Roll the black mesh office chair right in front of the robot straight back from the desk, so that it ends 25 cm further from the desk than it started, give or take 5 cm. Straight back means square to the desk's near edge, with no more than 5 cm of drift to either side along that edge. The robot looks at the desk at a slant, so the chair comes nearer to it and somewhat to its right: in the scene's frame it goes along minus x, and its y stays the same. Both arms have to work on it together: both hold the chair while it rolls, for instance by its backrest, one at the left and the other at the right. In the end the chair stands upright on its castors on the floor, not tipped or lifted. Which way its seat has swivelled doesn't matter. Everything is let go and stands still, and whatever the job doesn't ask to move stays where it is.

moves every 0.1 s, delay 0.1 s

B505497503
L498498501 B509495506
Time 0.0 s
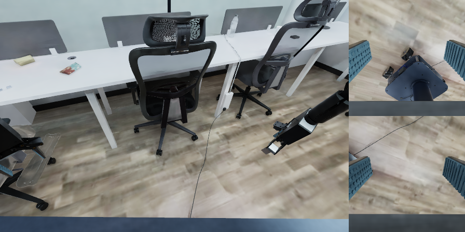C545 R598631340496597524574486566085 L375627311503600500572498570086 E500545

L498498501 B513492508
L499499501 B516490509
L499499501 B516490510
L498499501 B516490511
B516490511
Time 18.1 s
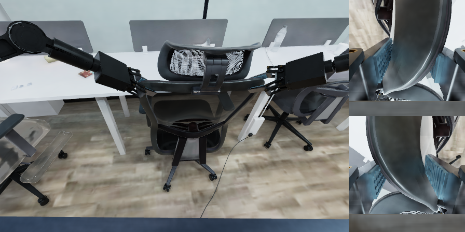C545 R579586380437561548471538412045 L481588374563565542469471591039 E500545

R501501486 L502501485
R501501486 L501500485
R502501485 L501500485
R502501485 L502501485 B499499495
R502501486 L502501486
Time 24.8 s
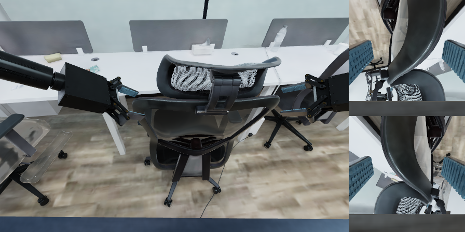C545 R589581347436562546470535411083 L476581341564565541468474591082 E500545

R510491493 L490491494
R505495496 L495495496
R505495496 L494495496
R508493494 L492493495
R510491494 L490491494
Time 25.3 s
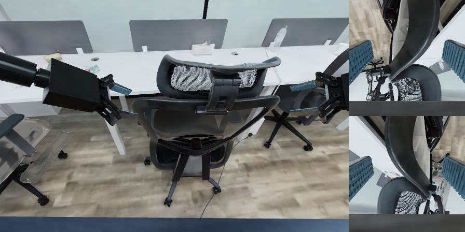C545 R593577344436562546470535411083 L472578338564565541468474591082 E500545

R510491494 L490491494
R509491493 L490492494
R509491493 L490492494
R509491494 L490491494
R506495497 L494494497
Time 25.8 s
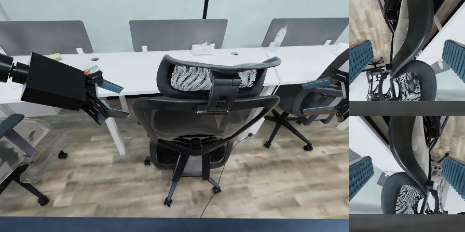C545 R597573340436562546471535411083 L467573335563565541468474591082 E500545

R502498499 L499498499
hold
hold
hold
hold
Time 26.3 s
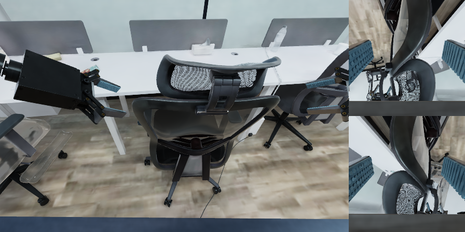C545 R598572340436562546471536411083 L466572335563565541468474591082 E500545

hold
hold
hold
hold
hold
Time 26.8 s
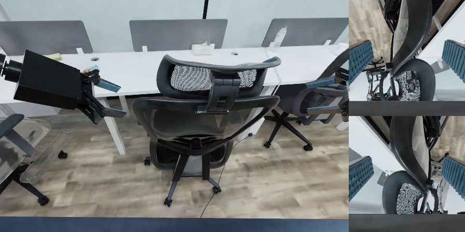C545 R598572340436562546471536411083 L466572335563565541468474591082 E500545

hold
hold
hold
hold
hold
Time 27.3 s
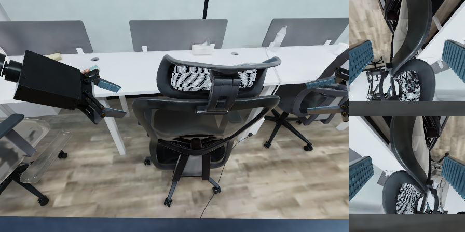C545 R598572340436562546471536411083 L466572335563565541468474591082 E500545

done
